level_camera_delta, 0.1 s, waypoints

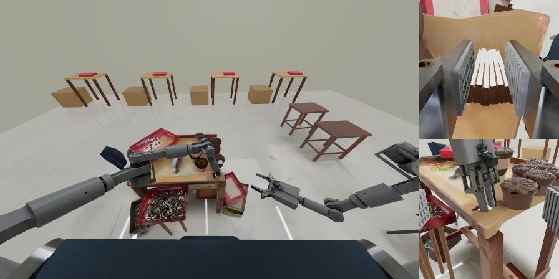R 246 586 338, -81 14 57, 57 0 82, 78. L 61 714 465, 27 96 7, 27 0 -96, 23. Base. Camera 745, 0 66 75, 100 0 0

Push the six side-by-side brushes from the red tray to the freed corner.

R500500501500500500502 L499506499500500500497 B500500500
